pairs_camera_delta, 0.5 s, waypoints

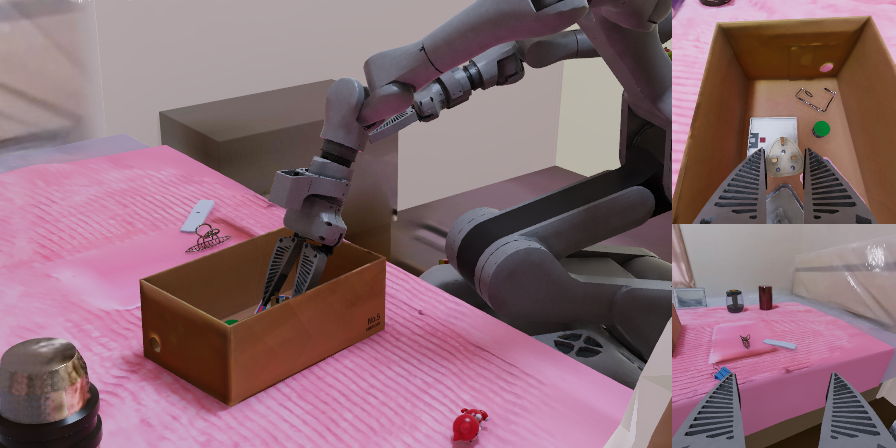R 58 -203 2238, -90 43 -8, -27 -40 88, 119. L -85 126 1676, -35 94 4, -68 -28 67, 51. Camera 833, 0 -92 -38

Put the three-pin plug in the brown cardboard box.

L: position x=-4 y=+17 z=+6 rotation rx=-0.3 ry=+0.0 rz=+0.4 grip=-41
